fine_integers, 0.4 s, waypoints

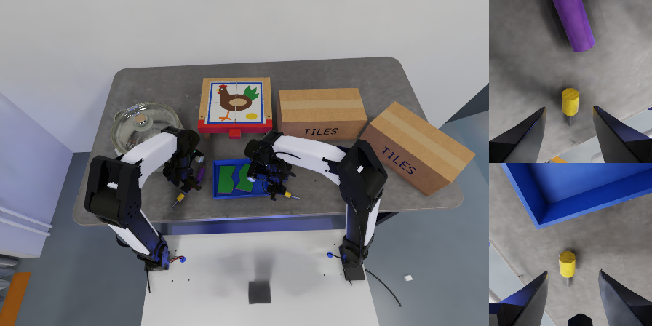R 218 -103 54, -9 -25 -96, 94 -33 0, 42. L 227 246 54, -20 17 -97, -65 -76 0, 40. Camera -117 22 862, 47 0 -88, -3 -100 -2
21795,-10348,5436,24195,17196,-3233,4158,22657,24564,5372,-28398,10453,3765,3957

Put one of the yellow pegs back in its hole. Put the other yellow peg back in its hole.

20674,-11739,1582,24193,17204,-3252,4141,21344,25550,1578,-28415,10456,3744,3990
